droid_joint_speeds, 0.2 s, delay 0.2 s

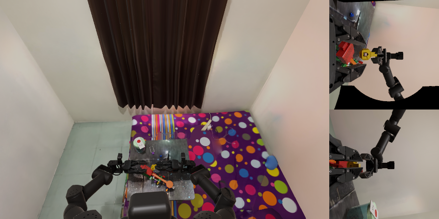R joints -33 -40 60 -73 -60 -13 62, 434 -17 162, 1 100 1, 97 -1 -26, 16. L joints -40 41 -72 -65 66 -20 -67, 428 59 144, -1 -100 1, -97 1 25, 53. Camera -40 -46 1335, 65 -2 -76, 0 -100 2

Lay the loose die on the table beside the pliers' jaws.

[0.00, 0.00, 0.00, 0.00, 0.00, 0.00, 0.00, 1.00, 0.00, 0.00, 0.00, 0.00, 0.00, 0.00, 0.00, 0.50]
